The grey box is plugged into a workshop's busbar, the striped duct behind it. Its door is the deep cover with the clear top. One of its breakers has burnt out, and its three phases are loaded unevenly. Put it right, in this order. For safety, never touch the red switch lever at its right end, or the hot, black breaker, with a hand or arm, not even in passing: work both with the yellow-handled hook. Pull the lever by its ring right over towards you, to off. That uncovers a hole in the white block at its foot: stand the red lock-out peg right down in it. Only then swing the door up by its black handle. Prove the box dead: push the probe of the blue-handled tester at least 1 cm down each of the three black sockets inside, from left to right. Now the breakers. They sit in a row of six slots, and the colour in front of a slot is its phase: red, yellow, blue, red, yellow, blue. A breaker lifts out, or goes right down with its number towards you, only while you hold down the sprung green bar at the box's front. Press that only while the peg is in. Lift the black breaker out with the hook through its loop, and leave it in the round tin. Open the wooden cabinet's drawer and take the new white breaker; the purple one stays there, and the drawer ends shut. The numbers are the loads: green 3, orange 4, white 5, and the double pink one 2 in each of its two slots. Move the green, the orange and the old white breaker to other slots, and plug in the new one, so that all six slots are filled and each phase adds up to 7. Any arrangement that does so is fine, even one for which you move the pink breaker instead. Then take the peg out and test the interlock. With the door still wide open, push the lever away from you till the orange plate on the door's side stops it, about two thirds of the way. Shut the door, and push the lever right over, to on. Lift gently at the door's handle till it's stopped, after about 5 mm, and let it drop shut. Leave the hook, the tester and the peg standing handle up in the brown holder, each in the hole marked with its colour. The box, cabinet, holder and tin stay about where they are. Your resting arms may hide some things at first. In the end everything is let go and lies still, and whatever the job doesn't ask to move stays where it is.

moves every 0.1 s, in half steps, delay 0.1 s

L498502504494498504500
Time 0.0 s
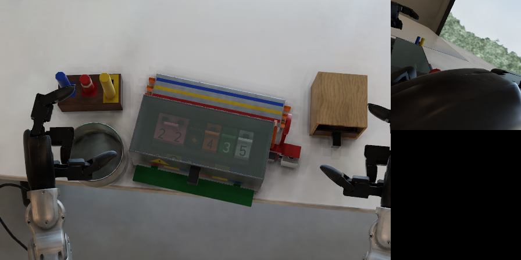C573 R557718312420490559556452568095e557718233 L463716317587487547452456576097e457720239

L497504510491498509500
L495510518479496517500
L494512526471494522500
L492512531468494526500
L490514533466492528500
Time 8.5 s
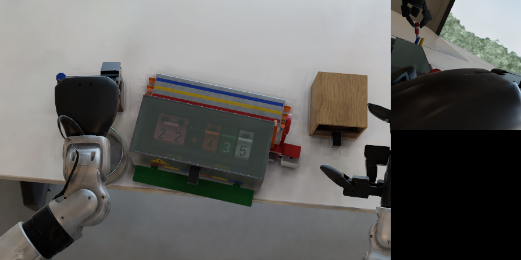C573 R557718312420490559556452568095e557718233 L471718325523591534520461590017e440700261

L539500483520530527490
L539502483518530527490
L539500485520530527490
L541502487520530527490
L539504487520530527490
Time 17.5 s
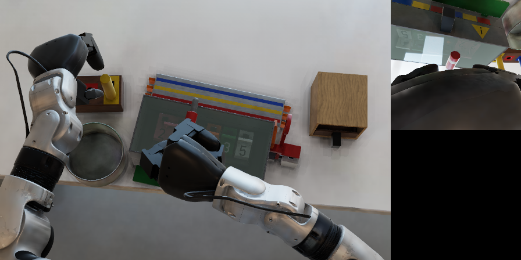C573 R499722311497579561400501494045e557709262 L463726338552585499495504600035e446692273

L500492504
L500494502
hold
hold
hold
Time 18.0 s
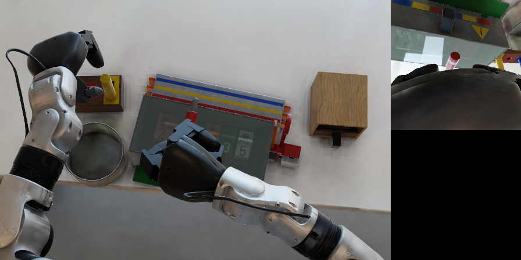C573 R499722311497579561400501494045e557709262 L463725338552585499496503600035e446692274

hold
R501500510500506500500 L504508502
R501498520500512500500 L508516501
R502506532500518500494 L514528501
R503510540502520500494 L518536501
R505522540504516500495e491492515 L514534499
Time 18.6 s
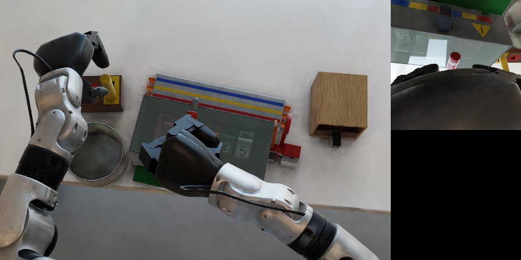C573 R499724313501581559400500501042e555709262 L465728339552585500497502600035e447693274

R506532534506508498500e499488516 L506526498
R503532520 L500518498500498500463
R499526510 L500514496498500500463
R499514508 L498510496498500500476
R498512506 L498508496498498500489
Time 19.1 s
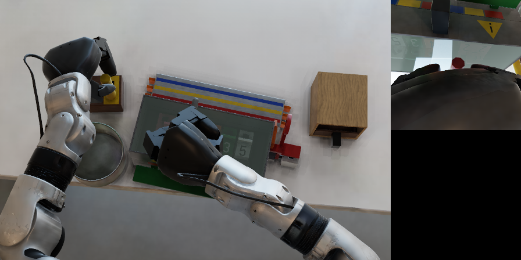C573 R500730318505580560400501507040e554708264 L467731339552586500497502600015e449695274

R498508506e505488514 L498506496498498500489
R498504504e507484516 L498504496498498500489
R498504500498500500461 L500494496
R500504498498500500461 L500482496
R498504496498498500474 L500470498
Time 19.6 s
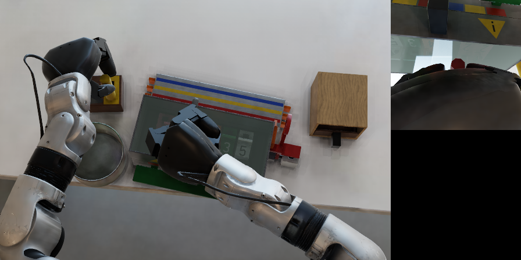C573 R500731320505579561400500508022e555707266 L467730339552586500496503600015e449694274

R496502496500498498486 L500460500
R496498496498498498486 L502452502
R496492496498498498486e505486514 L502448502
R496492496e507484514 L502462502
R498472500 L502468502
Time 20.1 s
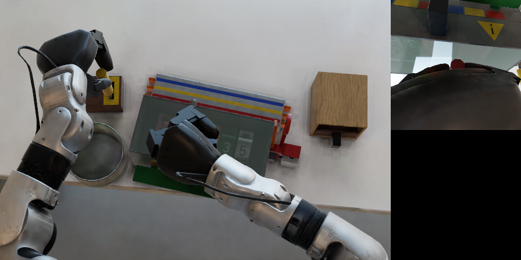C573 R500731319505580560400502506016e555706266 L467723338551586499496504600015e447691275

R500452504 L502468502
R498450504 L500472504
R498460506 L500484504
R501468508 L500490504
R503472508504502504490 L500492504
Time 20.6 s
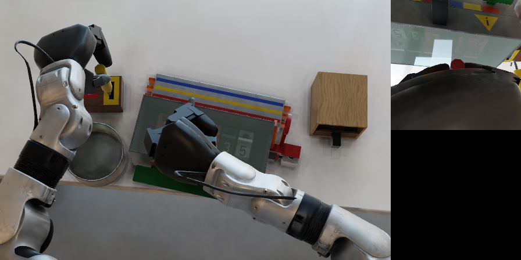C573 R499726318505581559400502505016e556703269 L467719338551586499496504600015e446690275

R503476508504502504490 L500492504
R503482510504502504490 L500492504
R503484510 L500494502
R503484510506502502490 L500496502
R503484510506502502490
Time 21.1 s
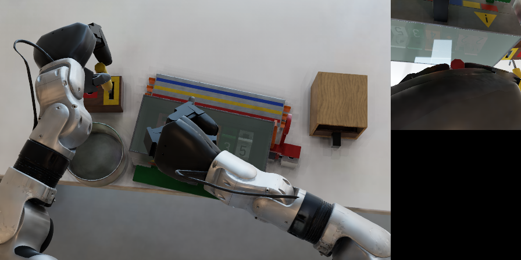C573 R499725318504581559400502505016e557702269 L467718338552586499496503600015e446689275

R503488508
R502492506
R500494504
hold
hold
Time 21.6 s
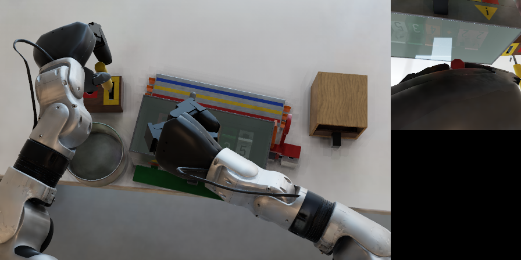C573 R499723319504580560400501506016e557702269 L467718339552586500496503600015e446689275

hold
hold
R504498498496504504490 L504496496502506504490
R510496493493508508490 L510492493505510508490
R521492489483516517490 L523486486509522513490
R529492482475520524490 L533486478511530519490
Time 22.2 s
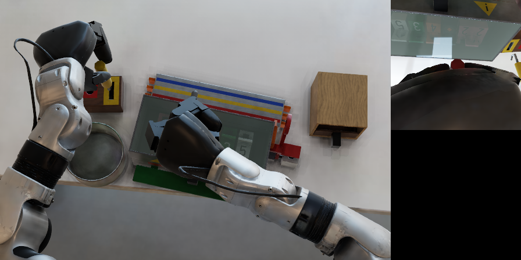C573 R500722319504580559400498509016e558702268 L468717338550587500499501600015e446689275

R533488480472524530490 L538484475514536523490
R535488480472524530490 L542486473514538525490
R535488480472524530490 L542488473514538525490
R537488480472524530490 L542486473516536525490
R537490478472524532490 L542486475516536525490
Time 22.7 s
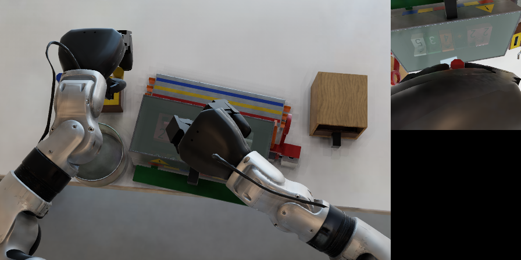C573 R508719315496590543406482529016e562704263 L475713333534594499525492597015e443687273

R539492477474526532490 L542486475516536525490
R539494477474524530490 L542488475514536525490
R541494479474524530490 L544490475514536525490
R541496479474524530490 L544494475514536525490
R541500479474524532490 L542496475514536525490
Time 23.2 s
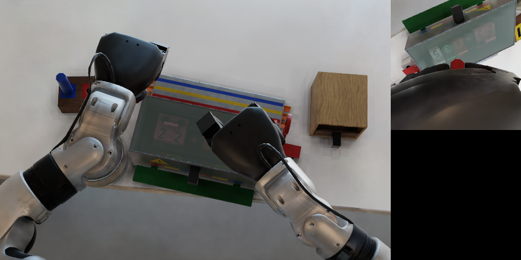C573 R517717311482594528420469551016e567706256 L485709329517599503551488585015e443685274

R543502481474524530490 L542498475514536525490
R545504483472524530490 L544498475514536525490
R545506485472524530490 L544500475514536525490
R545508485474522532490 L546502475514536525490
R547512487474522532490 L546504473514536525490
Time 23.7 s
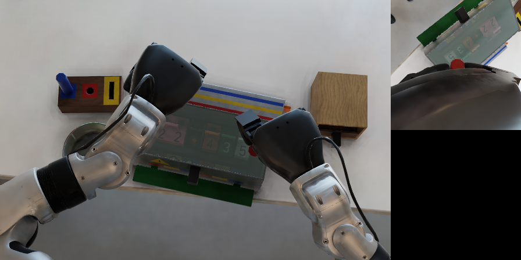C573 R527718307464592516440464572016e570708249 L494707324500599513574491567015e445683276

R547512489474522532490 L546506473514536525490
R550516493474524530490 L544508473514536525490
R552520495474524530490 L544510473514536525490
R554526499474524530490 L544512471512536525490
R554528503474522532490 L544514471512534527490
